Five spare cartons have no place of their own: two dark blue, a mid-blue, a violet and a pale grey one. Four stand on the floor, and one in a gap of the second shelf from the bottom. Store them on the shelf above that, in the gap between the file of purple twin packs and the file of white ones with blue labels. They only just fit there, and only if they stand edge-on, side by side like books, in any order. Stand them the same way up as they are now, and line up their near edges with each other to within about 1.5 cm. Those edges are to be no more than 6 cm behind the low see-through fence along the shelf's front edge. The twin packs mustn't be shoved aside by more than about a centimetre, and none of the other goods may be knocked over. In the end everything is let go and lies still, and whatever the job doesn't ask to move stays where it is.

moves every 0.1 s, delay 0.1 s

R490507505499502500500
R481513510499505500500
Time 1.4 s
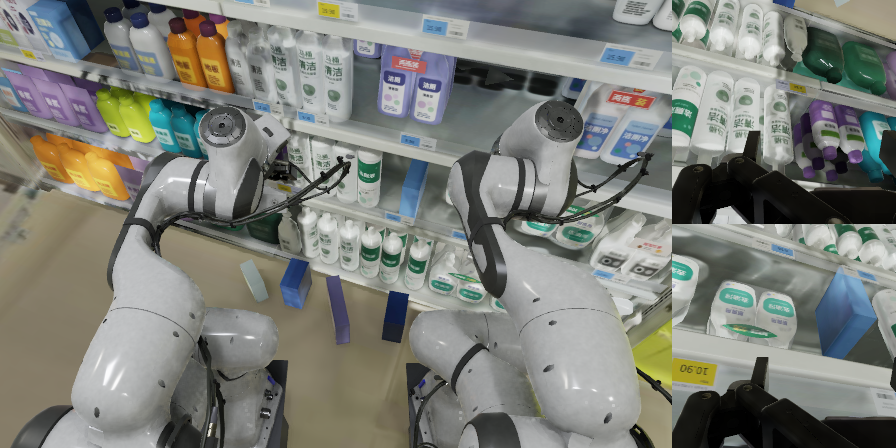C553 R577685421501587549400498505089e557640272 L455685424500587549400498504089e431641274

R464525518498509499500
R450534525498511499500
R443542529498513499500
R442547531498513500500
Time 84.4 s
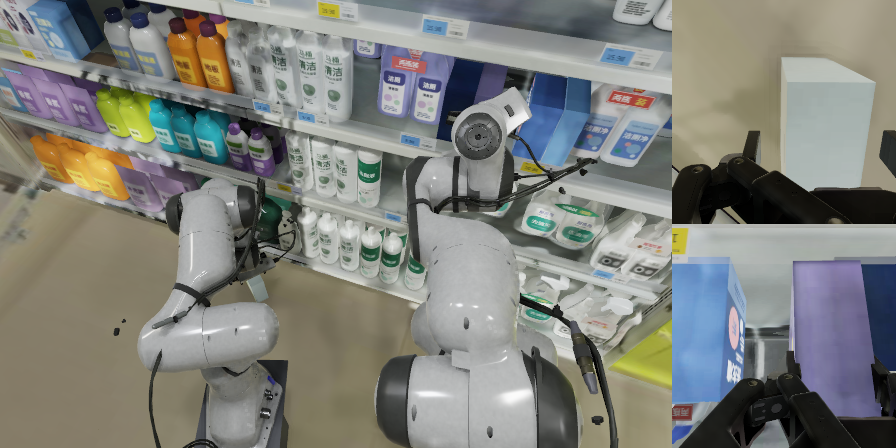C553 R576667450529557577407500536049e534631288 L410867464500600499413500451089e422702416

R507520528 L499504507
R504528519498501501490 L500500505
R502530514496501501490 L500499502
R500531511495501502490
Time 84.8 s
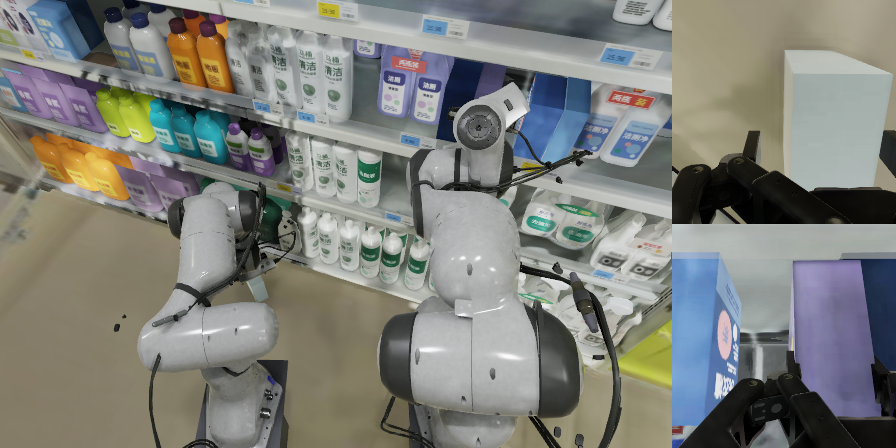C553 R579672457529558576407500536049e535625298 L410869466500600500413500451089e422705415

R499535509492501502490
R498540508490500503490
R498539507490500503490
R497539505491500503490
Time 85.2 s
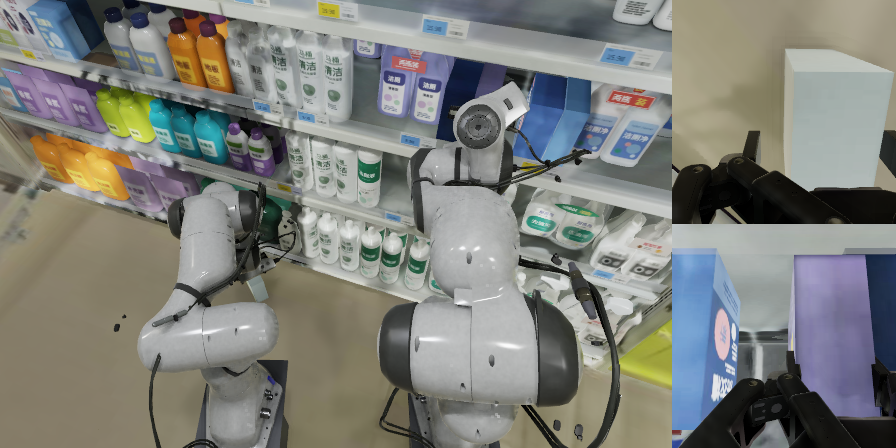C553 R579672459529557577407500536049e535624301 L410869466500600500413500451089e422705415

R497539504491500503490
R496538502491500503490
R496538502491500503490
R496538501491500503490
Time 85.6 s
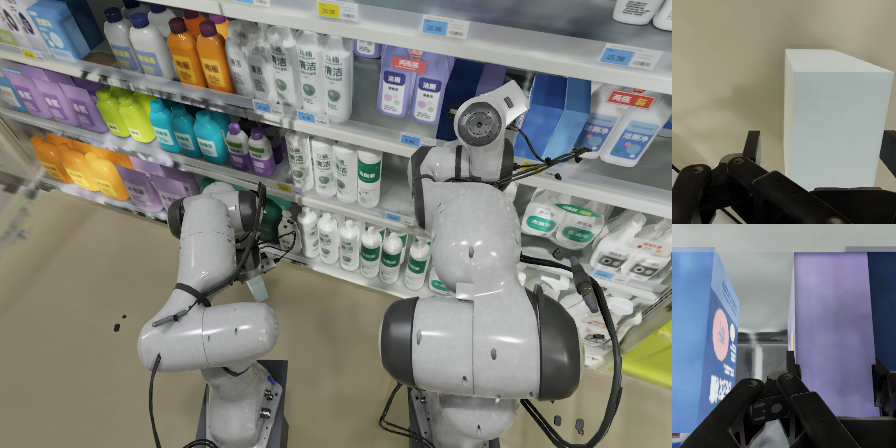C553 R580672460529558576407499536049e536623302 L410869466500600500413500451089e422705415

R496538501491500503490
R496538500491500503490
R496538500491500503490
R496537500492500503490
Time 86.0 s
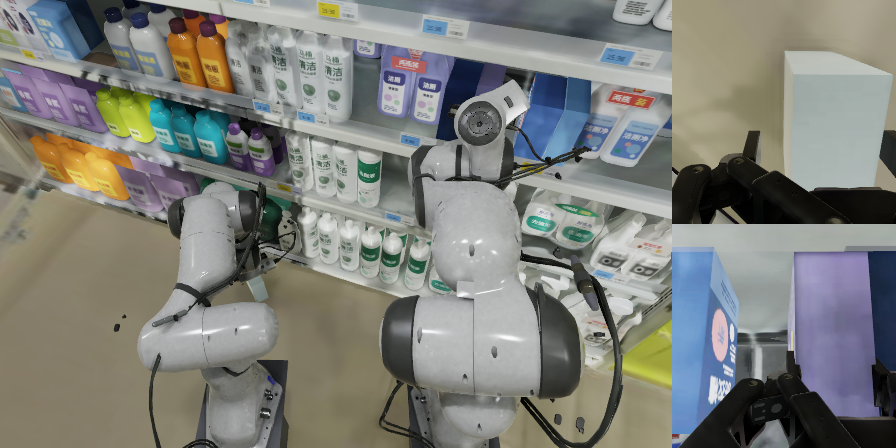C553 R580672460529558576407499536049e536623302 L410869466500600500413500451089e422705415

R496537500492500503490
R496537500492500502490
R496537500492500502490
R500500500500500500490 L500500500
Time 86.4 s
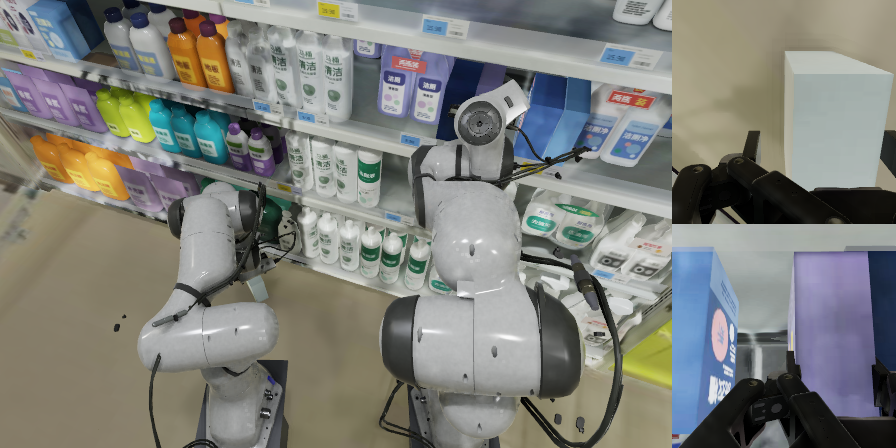C553 R580672460529558576407499536049e536623302 L410869466500600499412500452089e422705415

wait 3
R501494500503500499490
R502488499505499497490
R502488499509499496490
R502490498512499494490
R503494497514500494490
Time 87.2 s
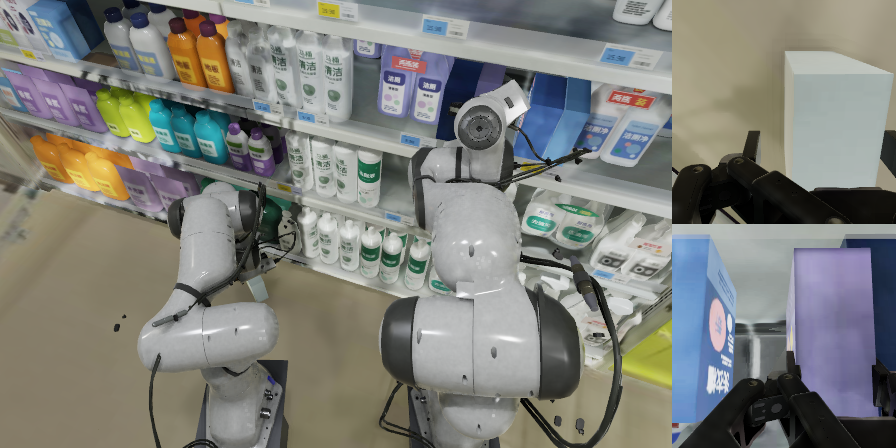C553 R579670461529553580406499535049e535623302 L410869466500600499412500452089e422705415

R504498497514501493490
R504499497511502494490
R505499497509502496490
R505498498506502497490
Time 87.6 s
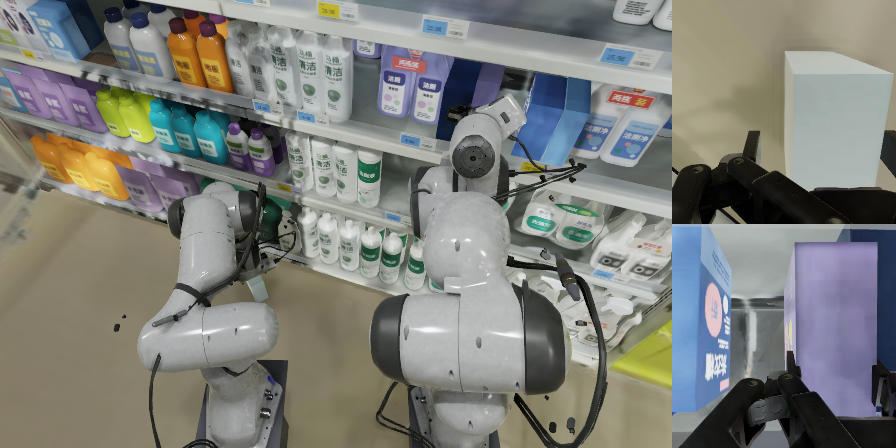C553 R579669461530541586406500533049e533624303 L410869466500600499412500452089e422705415

R506498498504502498490
R506498499502502499490
R506498499
R506498499
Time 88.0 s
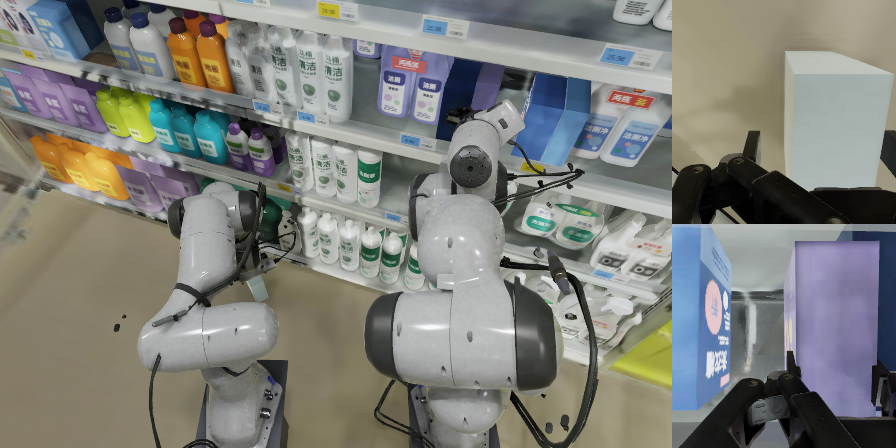C553 R579669460531537588406500533049e531624304 L410869466500600499413500452089e422705415

R506498499
R506498499
R506498499
R505498499
R504498499
R503498499
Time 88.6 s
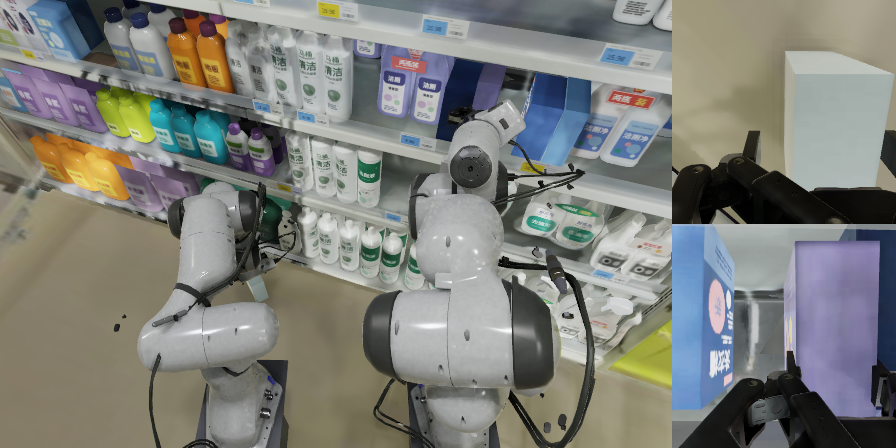C553 R580669460532537587406500534049e531624305 L410869466500600499413500451089e422705415

R503499499
R503499499
R503499499
R503499499
R503499499
R502499500
hold
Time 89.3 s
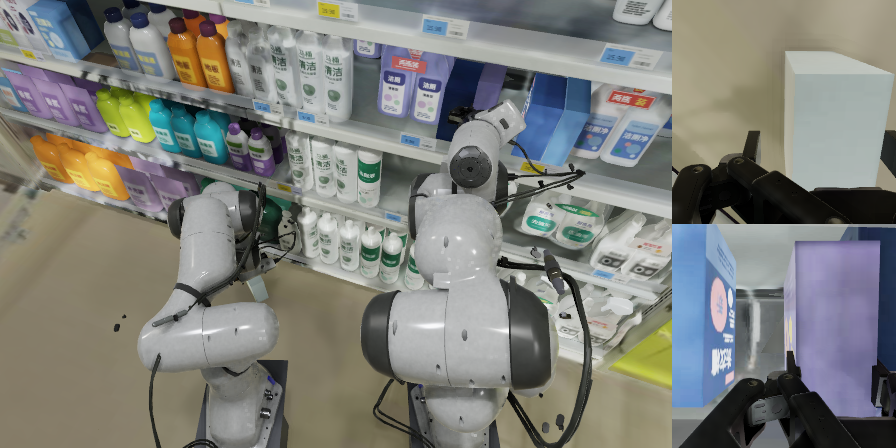C553 R580669460532537587406500534049e530624305 L410869466500600499413500451089e422705415

hold
hold
hold
R501498501504500499490
